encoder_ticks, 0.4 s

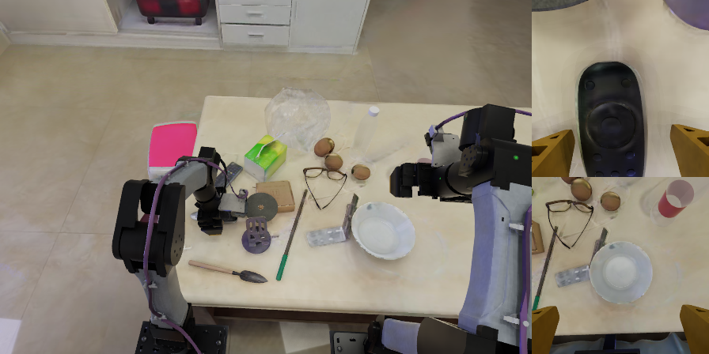R joints -13 78 98 -84 -5 -11, 273 -278 299, 45 -1 -89, -2 -100 0, 93. L joints -4 107 67 -50 9 84, 323 183 19, -1 -15 -99, -100 -4 1, 69. Camera -88 39 827, 57 1 -82, 4 -100 1
1896,2930,3161,1091,1987,1926,93,2004,3265,2814,1479,2146,3000,69

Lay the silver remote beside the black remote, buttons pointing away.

1896,2930,3161,1091,1987,1926,93,2000,3266,2810,1486,2145,2985,55
